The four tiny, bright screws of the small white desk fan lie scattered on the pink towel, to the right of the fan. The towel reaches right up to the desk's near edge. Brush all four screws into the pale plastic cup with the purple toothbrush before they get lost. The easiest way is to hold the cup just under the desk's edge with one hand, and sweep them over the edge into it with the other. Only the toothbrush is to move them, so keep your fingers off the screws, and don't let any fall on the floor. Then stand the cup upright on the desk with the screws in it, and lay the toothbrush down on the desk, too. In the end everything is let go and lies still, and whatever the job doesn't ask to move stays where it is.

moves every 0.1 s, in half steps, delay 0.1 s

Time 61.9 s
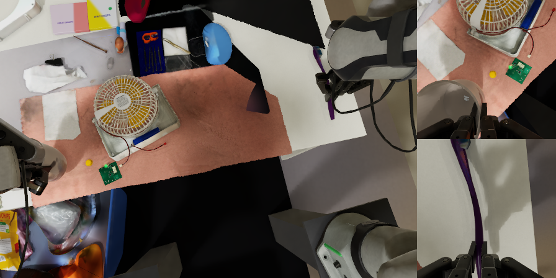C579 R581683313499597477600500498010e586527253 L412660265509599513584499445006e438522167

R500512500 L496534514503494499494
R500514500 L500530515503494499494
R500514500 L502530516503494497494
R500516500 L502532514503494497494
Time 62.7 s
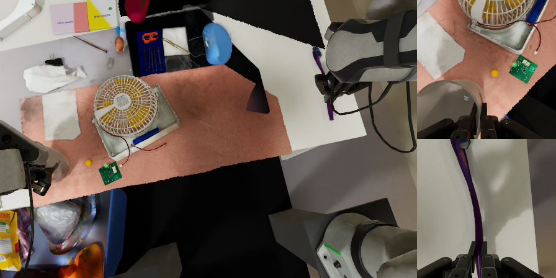C579 R581685313499597477600500498010e586527254 L410665264510599513584499446006e436521174

R498512499 L501516513503494499494
R498510499 L501514513503494499494
R498510499 L501512513503494499494
R498510499 L501512513503494499494
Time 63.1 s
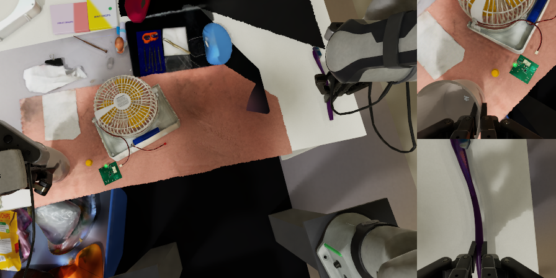C579 R581685313499597477600500497010e586527255 L410666265510599513584499446006e435521175

R499508497 L501512512
R500506496 L499510506
R501504494 L498506504
R501500494 L497504501
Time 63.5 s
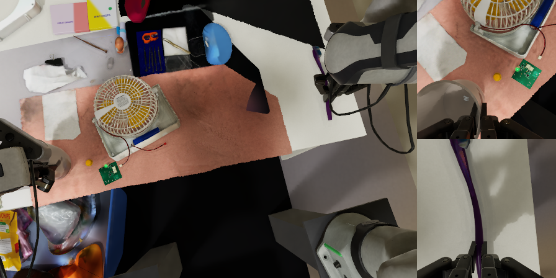C579 R581687314499598479600500497010e586528256 L411667266510598515585500448006e435521177

R500500496 L498504499
L498504499
L499504497
L499504497
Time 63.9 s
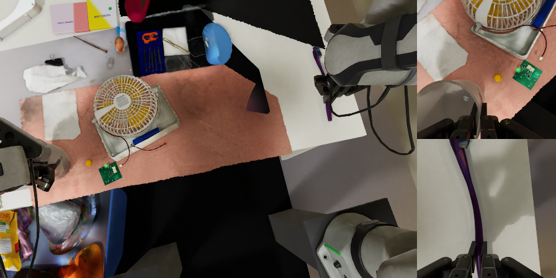C579 R581687313499598479600500497010e586528256 L411667267510598515586500448006e435521178

L500504496
L500504496
R500498500500502500525 L500504496498502499529
R500498500500500500525 L500504496498500499529
R500498500500500500525 L500504496498500499529
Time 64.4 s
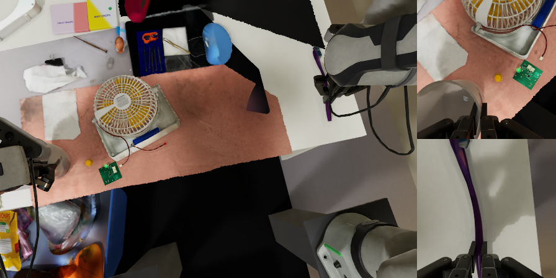C579 R581687313499598478600500496014e586528256 L410667267510598515585499448013e435521178

R500498500500500500516 L500498500500500500516
L500494504
L502490505
L502492505
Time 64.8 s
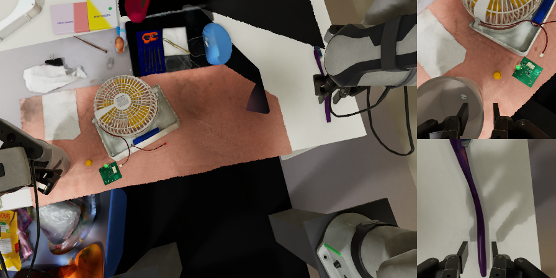C579 R581687313499598478600500496034e586528256 L410669266510599514585499448036e434521179

L503492503
L504494502
L504494500
L504494500
L504494500
L504494500
L504496500
R499482502 L503482497
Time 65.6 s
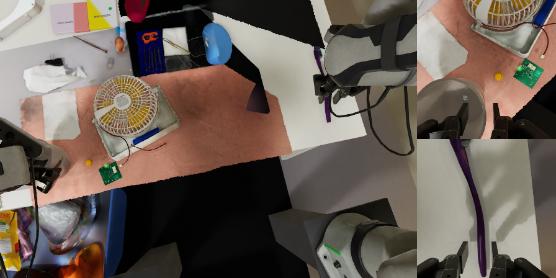C579 R581687313499598478600500496034e586528255 L410668267510599514585499448036e434521179

R499468502 L503470497
R499434502 L502438495
R501402498 L500408491
R503378497 L494384489
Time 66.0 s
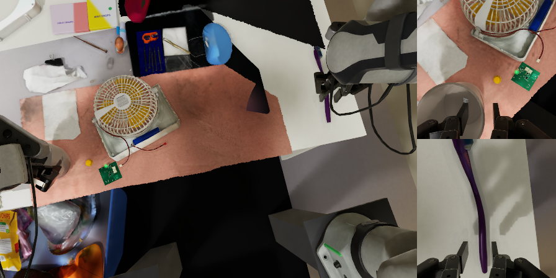C579 R581683313498598478600501496034e587526252 L412664268511598515585499447036e436521174

R505366498 L490370489
R511386496 L486390487
R515410496 L485416484498496505500
R520450496501498494500 L485456484495496506500
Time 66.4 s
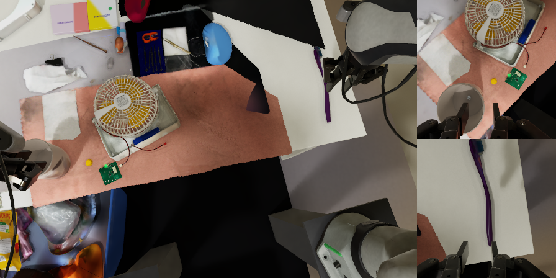C579 R579666314496598479600503495034e589522238 L412646268512598517585498447036e440524158

R522478495499498493500 L485486484492496507500
R522498495497496492500 L482502485490496507500
R523504493497496492500 L482508487490496507500
R522504495497496492500 L480508486490496507500
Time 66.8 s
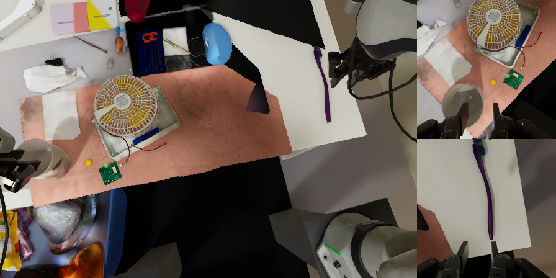C579 R579661314495598480600504495034e590521233 L413642268512598518585499447036e441526152

R520504494497496492500 L479508488490496507500
R517504497496498494500 L483506490493498506500
R510502498 L486504496
R504502500 L491502500
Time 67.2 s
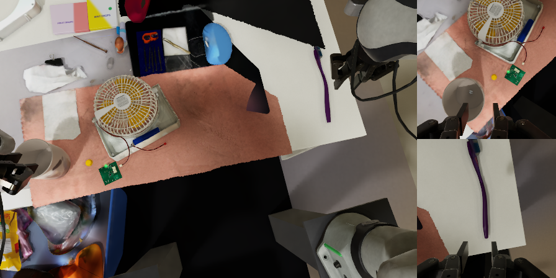C579 R581661313499598479600501496034e590521233 L411642266510598516585500448036e442526152

L495502502
R498502504 L498502504
R498502504 L498502504
R498502504
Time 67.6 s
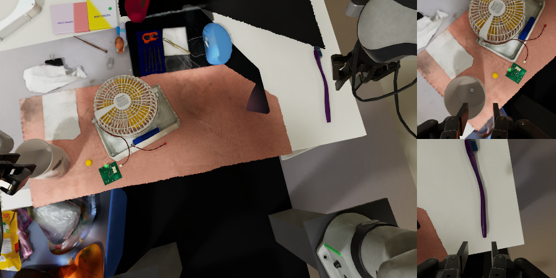C579 R582661313499598478600500496034e590521233 L410642266509598515585500448036e442526153

R498500504
R498500505
R498498505
R498498504
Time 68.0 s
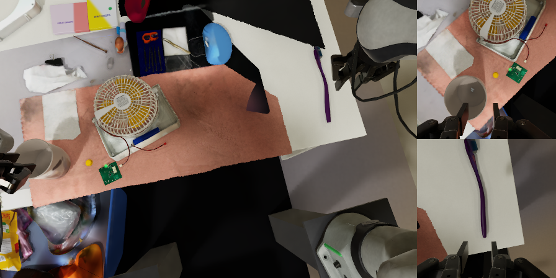C579 R582662313499598478600500496034e590521233 L410643266509599514585500448036e442525154

hold
hold
hold
hold
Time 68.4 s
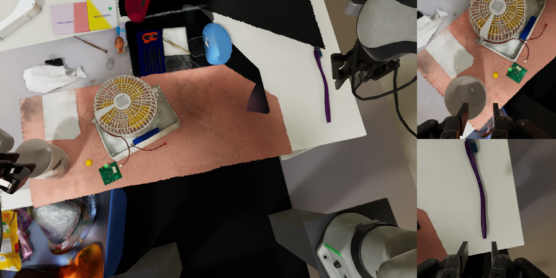C579 R581662313499598478600500496034e590521234 L410643266509599514585500448036e442525154

hold
hold
hold
hold
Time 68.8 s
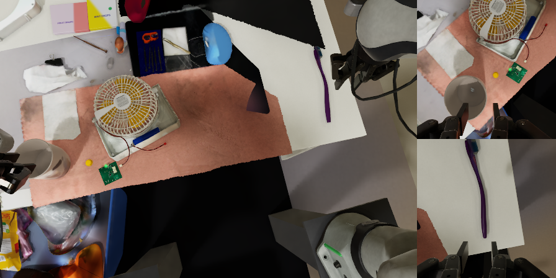C579 R581662313499598478600500496034e590521234 L410643266509599514585500448036e442525154

hold
hold
hold
hold
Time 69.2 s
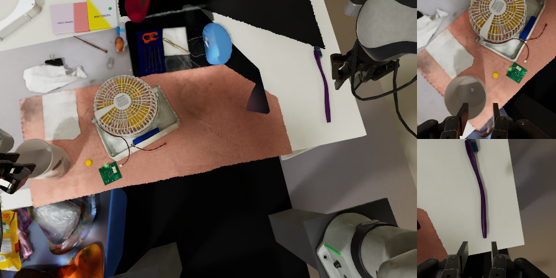C579 R581662313499598478600500496034e590521234 L410643266509599514585500448036e442525154

hold
hold
hold
hold
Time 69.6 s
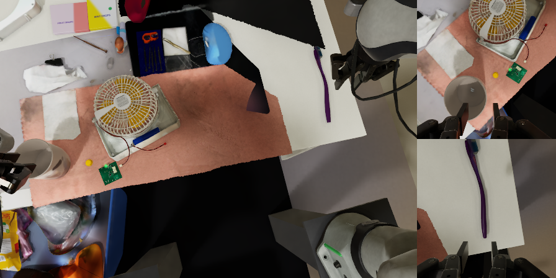C579 R581662313499598478600500496034e590521234 L410643266509599514585500448036e442525154

done
